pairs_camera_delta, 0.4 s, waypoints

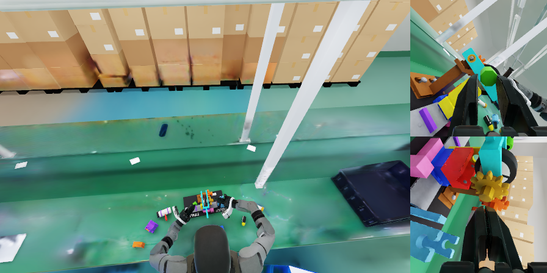R 68 385 1015, -87 -3 49, -33 -71 -63, 0. L -71 409 994, 64 -73 22, 24 -8 -97, 18. Camera 1129, -1 -66 -75

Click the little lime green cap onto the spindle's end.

R: position x=+0 y=+0 z=+0 | L: position x=+4 y=-5 z=+7 rotation rx=+0.5 ry=+0.0 rz=-0.7 grip=-18
